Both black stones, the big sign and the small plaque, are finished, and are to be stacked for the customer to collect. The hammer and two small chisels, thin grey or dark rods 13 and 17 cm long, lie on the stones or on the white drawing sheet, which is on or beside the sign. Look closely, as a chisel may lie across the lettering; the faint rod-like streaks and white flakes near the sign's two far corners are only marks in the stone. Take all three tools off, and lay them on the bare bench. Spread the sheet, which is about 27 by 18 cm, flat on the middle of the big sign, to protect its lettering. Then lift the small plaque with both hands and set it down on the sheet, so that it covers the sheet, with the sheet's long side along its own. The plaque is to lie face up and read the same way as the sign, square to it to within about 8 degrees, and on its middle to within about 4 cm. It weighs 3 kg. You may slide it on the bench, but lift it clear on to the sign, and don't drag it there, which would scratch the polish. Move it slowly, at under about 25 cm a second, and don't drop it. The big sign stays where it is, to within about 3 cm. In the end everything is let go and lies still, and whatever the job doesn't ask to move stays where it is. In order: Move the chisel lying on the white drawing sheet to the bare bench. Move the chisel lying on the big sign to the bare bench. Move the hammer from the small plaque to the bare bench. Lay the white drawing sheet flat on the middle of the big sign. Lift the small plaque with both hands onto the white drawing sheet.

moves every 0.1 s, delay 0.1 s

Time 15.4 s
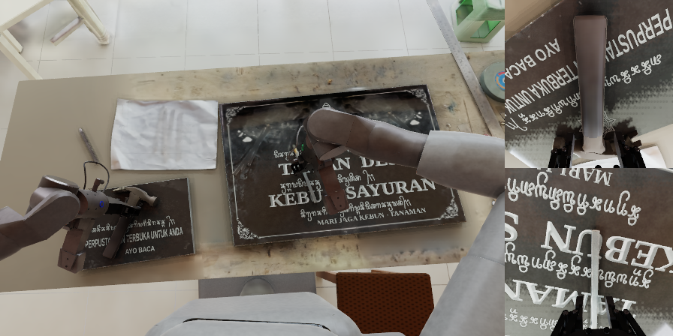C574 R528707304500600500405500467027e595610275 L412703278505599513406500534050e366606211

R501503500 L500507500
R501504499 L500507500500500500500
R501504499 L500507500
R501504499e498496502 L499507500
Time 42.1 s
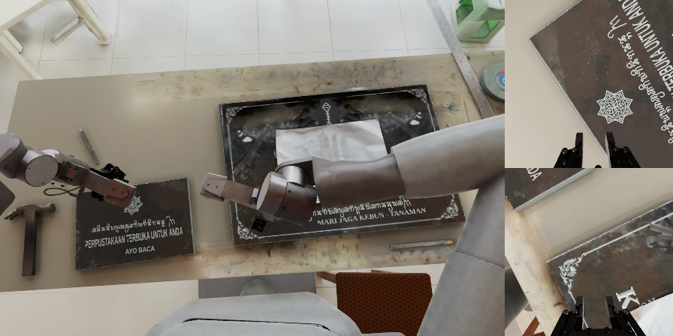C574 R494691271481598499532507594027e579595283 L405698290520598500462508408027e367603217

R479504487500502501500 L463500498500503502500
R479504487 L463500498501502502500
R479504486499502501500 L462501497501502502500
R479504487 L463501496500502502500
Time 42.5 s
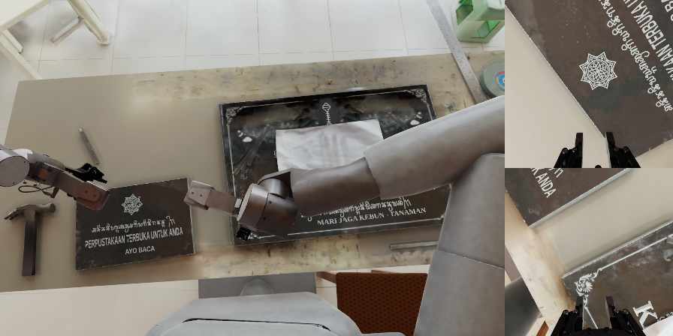C574 R485693266479598500535508593027e569596286 L390698290518598500457508410027e366604214

R479504487500502501500 L463501496500503502500
R478504486500502501500 L463501497500503502500
R479504486499502501500e481517503 L463502498501502502500
R478504486499502502500e482521502 L471514498501502501500
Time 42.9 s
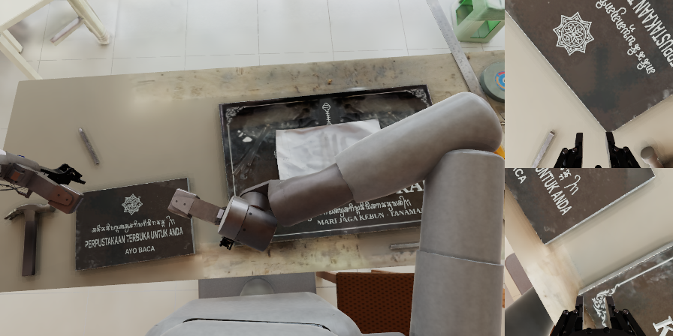C574 R477694262479598501538508592027e560599288 L376698290515599501453508412027e366604214

R477504483499502502500 L478527497
R480504485499502501500 L483529495498501501500
R477504484499502501500e479525499 L490516495
R472505482500503501500e476533497 L497505497
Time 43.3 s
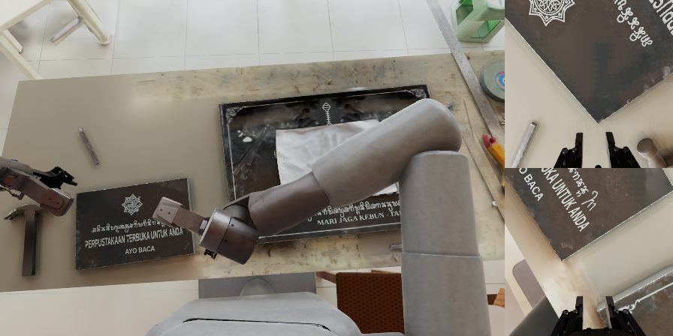C574 R468696258477597502541508591027e552606288 L369707290515599500452508413027e367605216

R481504483
R483506486498502502500
R483508490499503502500
R483509489e487527494
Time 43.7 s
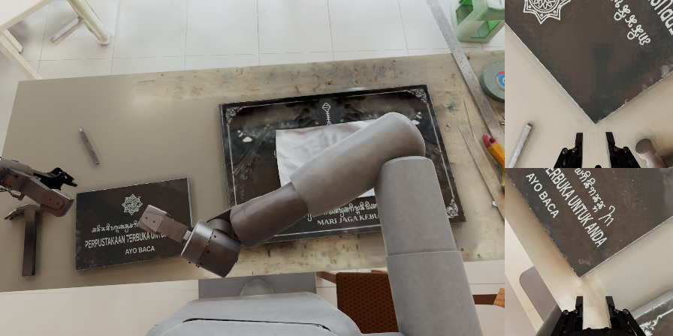C574 R459698252474597501544511589027e546615287 L369707289515599500452507413027e367605217

R491506493e495525495
R494508493
R496510497
R498512498
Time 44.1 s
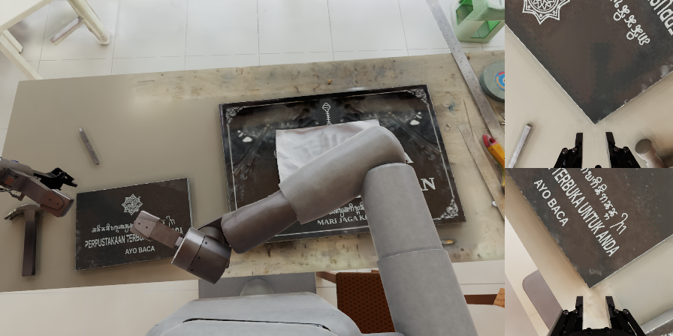C574 R456701250474597501544511589027e543622285 L369707289515599500451507413027e367605217

R499510498e501516496
R499508498e502517496
R498507498
R498507500
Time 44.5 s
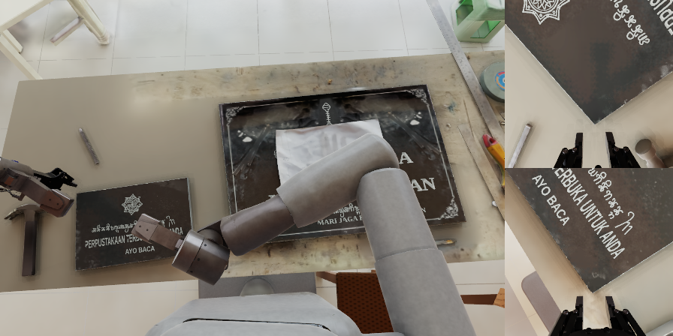C574 R456705250474597501544511589027e542626284 L369707289515599500451507413027e367605217

R499507500
R500506499
R500503499e502508498
Re502507498
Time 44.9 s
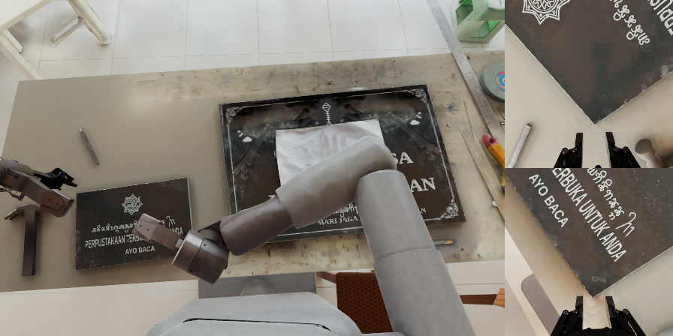C574 R456707249475597501544510589027e542628284 L369707289515599500451507413027e367605217

hold
hold
hold
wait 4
R502504499 L501504499
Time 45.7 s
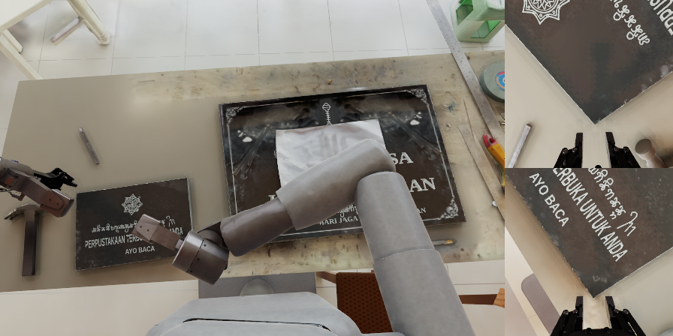C574 R455707249474597501544511589027e543629283 L369707289515599500451507413027e367605217

R503508499 L502508499
R503511497 L503510498
R502510497 L502508499
R501510497e502511496 L502508499
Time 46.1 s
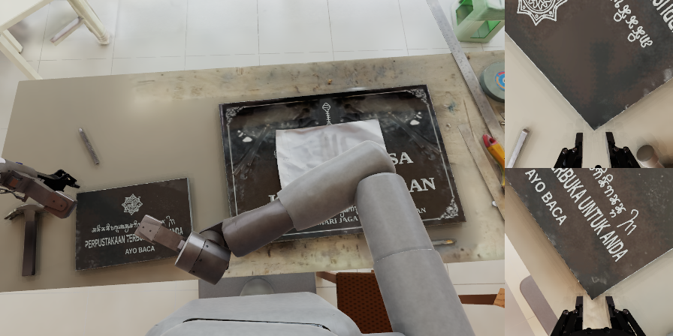C574 R456710249474597501544511589027e543631283 L370710289515599500451507413027e367605218

R501510497e503512496 L501509500
R501509497 L501509499
R501508498499501500490 L501508499500500500491e500505500
R501509499500501500490 L500508500500500500491e500506500
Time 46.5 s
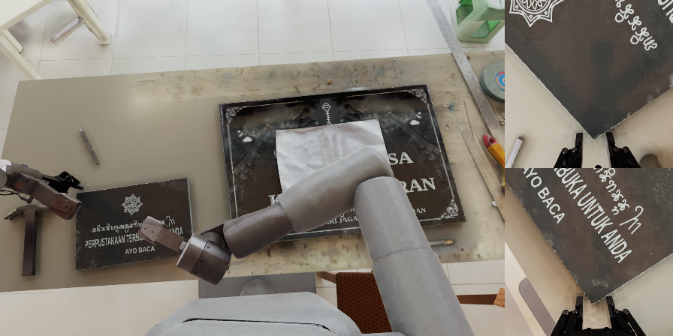C574 R456713249474597501544511589024e544634282 L370713288514599500451507413025e367606219

R500508499500500500493 L500506500501499500493
R501506497 L500505501
R503504498 L500503499
R503504498 L500501498
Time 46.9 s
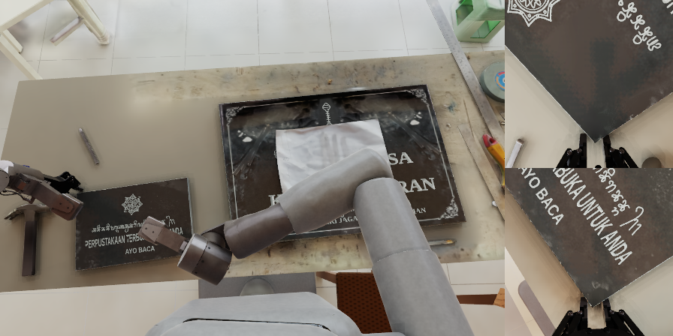C574 R455713249473596502544511589017e544635281 L371714289515599501451508413018e367606219

R503501498 L500500498
R504499498 L500499498
R504500498 L499499498
R501501499 L500500499
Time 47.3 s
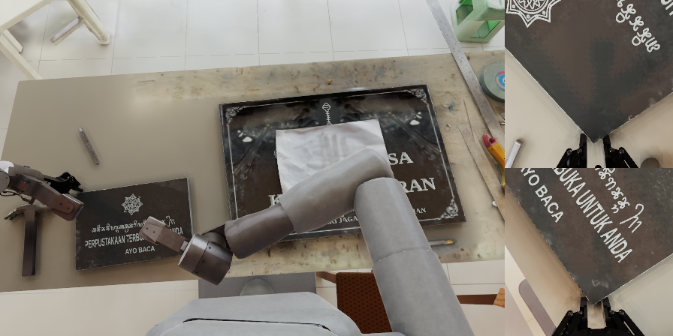C574 R456713249474596501545511589017e544635281 L370714288514599501451508413018e367606218

R500502499 L500502500
R500504499 L500503500
R500500500 L500500500
R500500500
hold
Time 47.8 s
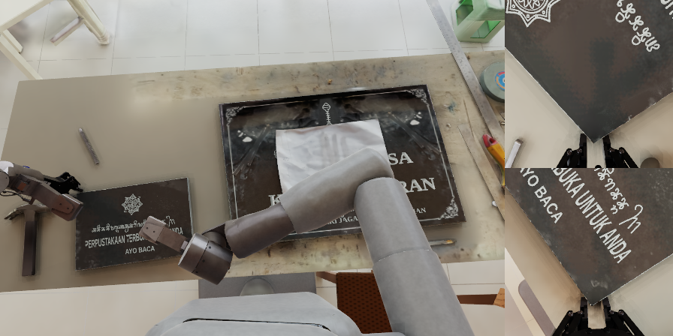C574 R456713249474596501544511589016e544635281 L370714288514599501451508413018e367606218

hold
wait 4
R499500499 L501500499
R498499498 L503500499
R496499499500500501500 L505500498500500499500
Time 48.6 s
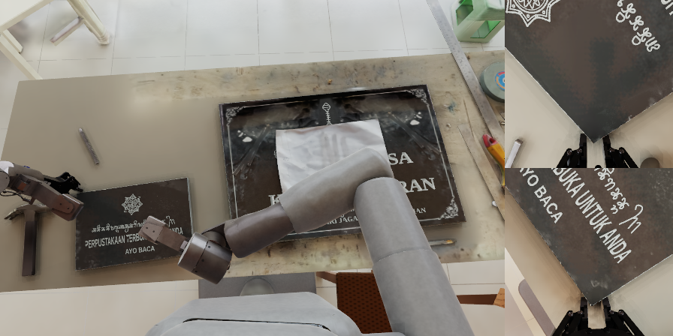C574 R456713249474597501544511589016e544635281 L371714288514599501452508413018e367606218

R496499501501500502500 L506501498
R495498502501501502493 L506501498499501498492
R494497504501501502493 L508501498499501498492
R492496505501501503491 L510501498499501497493
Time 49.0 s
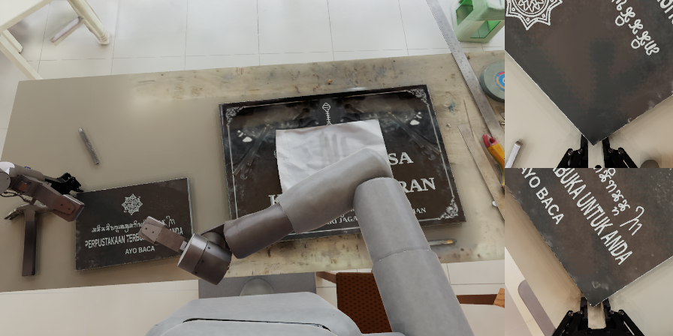C574 R455713249473596502544511589016e544635281 L371714288514599500451507413014e367606218

R491495506501502503490e501504498 L512501498499501497495
R490494507502502503490 L514501498499502497487
R489493508502502504490 L515501497499502496487
R489493508502502504490 L515501498499502496487
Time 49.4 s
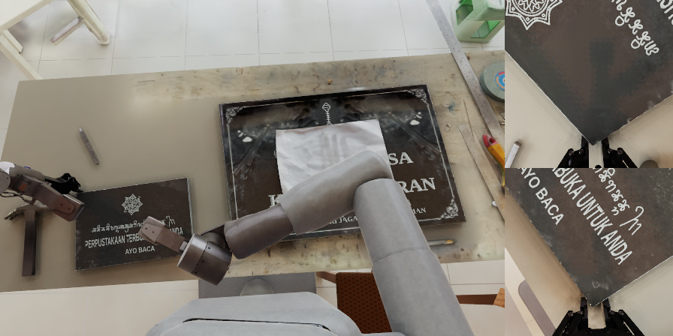C574 R455713249473596502544511589016e544636281 L371714288514599500452507413014e367606218

R489492508502502504490 L515501498500502496490
R489492508502502503490 L515501498500502496490
R489492508502502503490 L515501498500502496490
R489492508502502503490 L515501498499503496490
R489492508502502504490 L515501498499503496490
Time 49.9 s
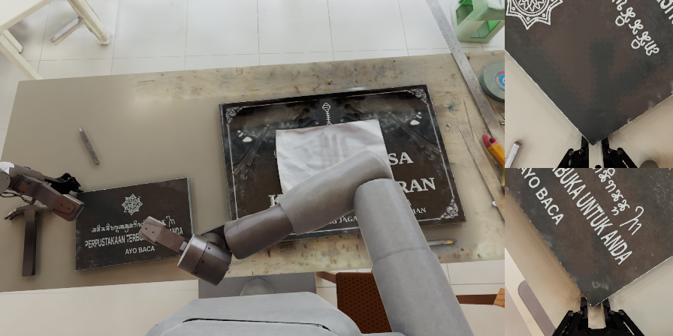C574 R455713249473596502545510589016e544636281 L371714288515599500452507413014e367606218

R489492508502502504490 L515501498499502496490
R489492508502502504490 L515501498500502497490
R489492508502501504490 L515501498500502497490
R489492508502501504490 L515501498500502496490
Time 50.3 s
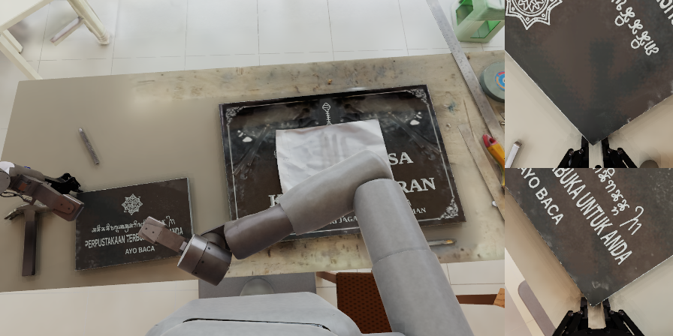C574 R455713249473596502545511589016e544636281 L371714288514599500452507413014e367606218

R489492508502502503490 L515501498499502496490
R489492508502502503490 L515501498499502496490
R486490508502502504490 L516500499500502496490
R484487509502502505490 L517499501500503495490
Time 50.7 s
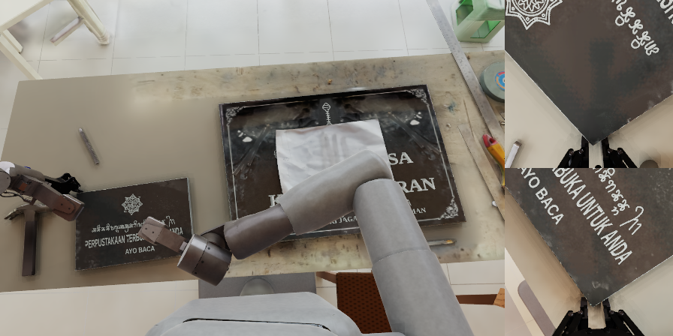C574 R455713249473596502545510589016e544636281 L371714288514599500452507413014e367606218

R484485509502502505490 L517497502501503495490
R483484509502502506490 L517495503501502495490
R483480509502502506490 L517491503501502496490
R483477509502502506490 L518488504501502496490
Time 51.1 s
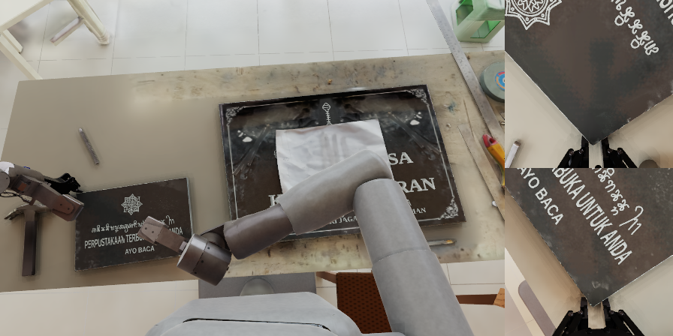C574 R455712249473596502545511589016e544635281 L370713287514599499452506413014e367606218

R484474510502502505490 L519484506502503495490
R484471510502502505490 L520480506502503494490
R485467510503502506490 L520475506502503494490
R486464510503501506490 L522473507502503495490
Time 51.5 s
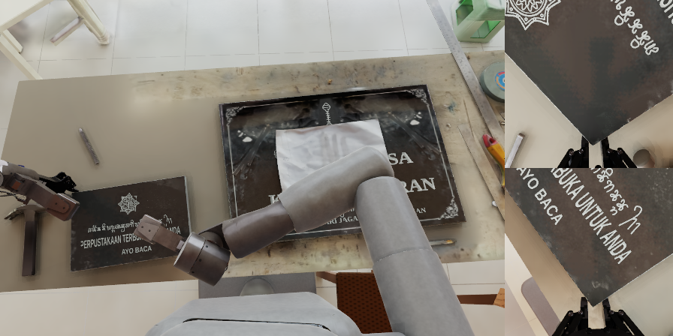C574 R455707249473596502545511589016e545633282 L370708287514599499452506412014e366606216

R494467516502502506490 L530475513502503495490
R502470521503502505490 L538478517502503494490
R511478527503502505490e525479510 L547485522502503494490
R514484529503502505490e531479509 L550490523502503495490
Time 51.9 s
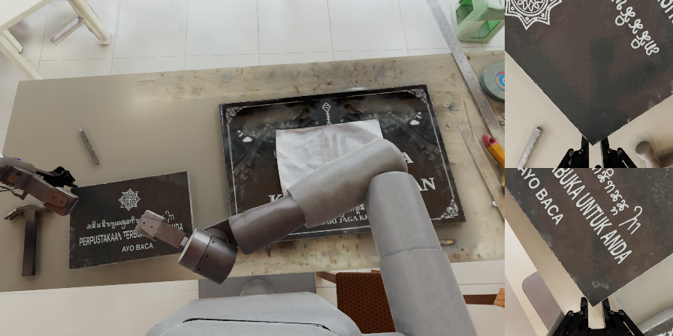C574 R460700252472596501544512589015e551628284 L376702291514599499453506412013e367605216

R518488532504502504490 L554493523502504495490
R519489532505502505490 L555494522501504494490
R516489530504502505490 L552494520501504494490
R516489530504502504490 L553493519501504494490
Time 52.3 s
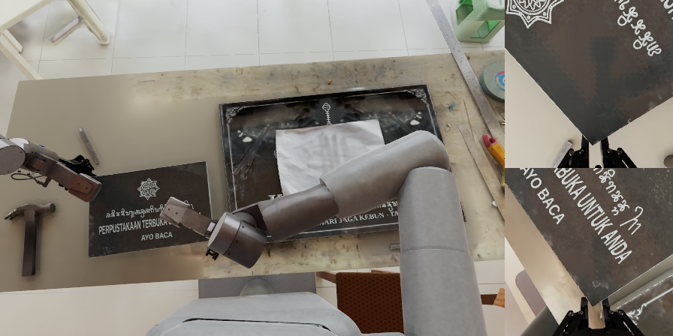C574 R473700259472596502544511589015e565623285 L389701298514599500453507412013e368604223

R518489531504502504490 L554493519501504495490
R517489530504502504490 L553493519501504495490
R517489530504502504490 L554492519501505494490
R518489531505502505490 L555493519501505494490
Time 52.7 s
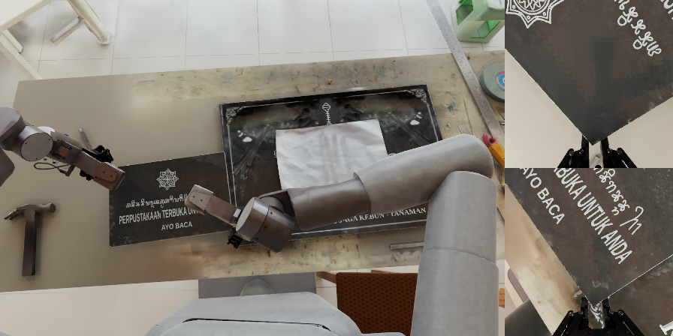C574 R485700265473596501544512589015e579621282 L400701304514599500452506412013e371603232

R517490530505502504490 L554492518501504494490
R517489529504502504490 L554492517501504494490
R519488529504502505490 L556492516500504494490
R518488528505502504490 L556491516500504494490
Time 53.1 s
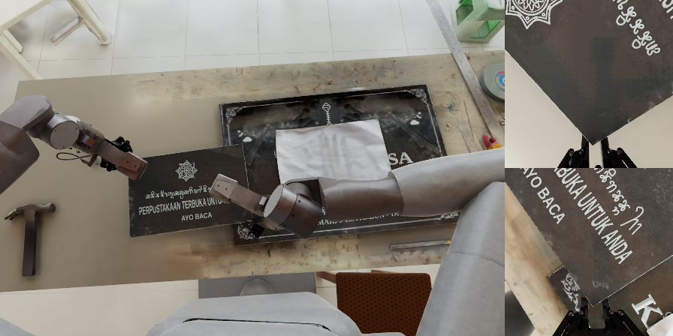C574 R497700271472596501544511589015e592618276 L413701310514599500452506413013e375602240

R518489528505502504490 L556491515501504494490
R518489527504501505490 L557491515501504494490
R517488525504502505490 L557491514500504494490
R517488524504502504490 L558490513500504494490
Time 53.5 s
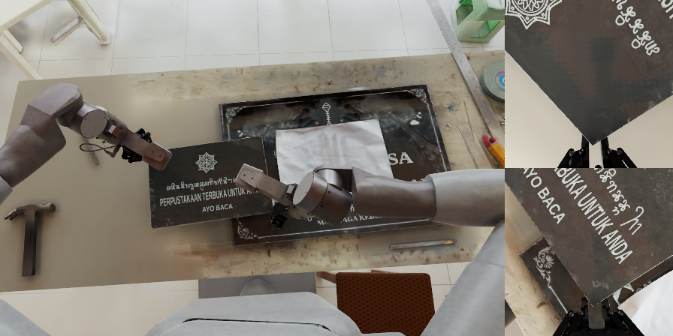C574 R510700277473596502544511589015e604616267 L425701316514599500452507413013e380602249

R519488524504501505490 L559490512500504494490
R517488523504500505490 L558490510500504494490
R517488521504500505490e519485479 L559489510501504493490
R518488521504500505490e518485478 L561489509500504493490
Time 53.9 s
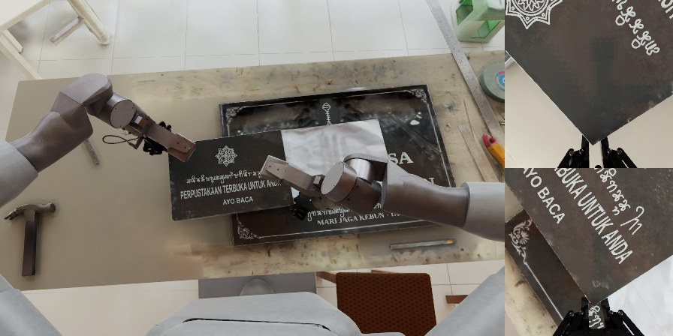C574 R522700281473596501544511589015e613613257 L438701320514599500452506413013e387602257

R517488521504500505490 L559489509500504494490
R517488520504500505490 L559488508501504494490
R518488518504500505490 L561489507500504494490
R516488517504499505490 L559489506500504494490
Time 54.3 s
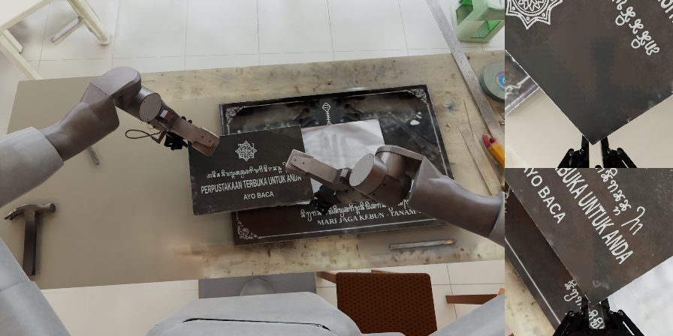C574 R536700284473596501544511589014e619609247 L452701324514599500451507413013e394603264

R516488517504499505490 L560488505500504494490
R518488515503498505490 L561488503500504494490
R517489514503498505490 L560488503500504493490
R517489514503499505490 L561488502499504493490
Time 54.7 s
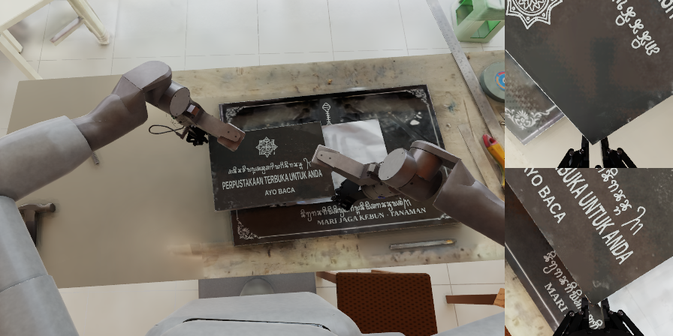C574 R549700287474596501544511589014e623608237 L465701326515599500451507413013e403605270

R519489513504498504490 L563488501499503494490
R517489512503498504490 L561488500500504494490
R515489512503498505490 L561488499499504494490
R515489512503497505490 L563488498499504493490
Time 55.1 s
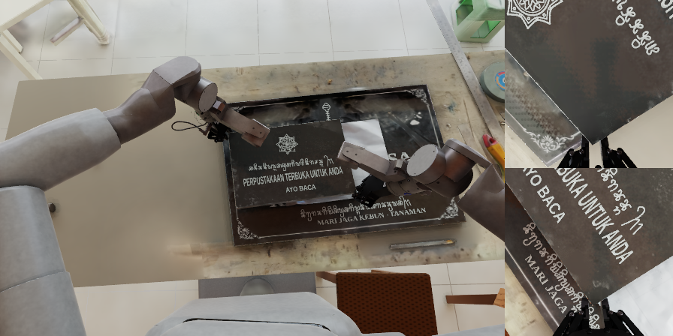C574 R562700289473596501544511589014e625608228 L478701329514599500451507413013e413606274

R514490512503497505490 L563488497499504493490
R514490512503497505490 L563488496499504493490
R516489512503497505490 L566488496498504493490
R515488512503497505490 L565487495498504493490
